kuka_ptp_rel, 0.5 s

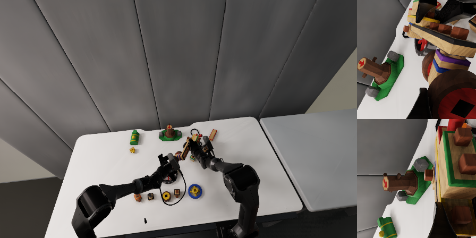R joints 18 108 -52 9 -15 69, 458 -154 130, 78 18 -59, -50 -37 -78, 31. L joints -49 106 -57 -46 -22 78, 359 -40 153, 69 -47 -54, -72 -46 -52, 51. Camera -75 -47 1007, 65 -4 -76, -9 -100 -3

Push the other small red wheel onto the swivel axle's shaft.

R: GRIP(0.0)
L: PTP_REL {A1 0.10, A2 0.53, A3 -0.43, A4 0.28, A5 0.14, A6 -0.06}
L: GRIP(11.1)
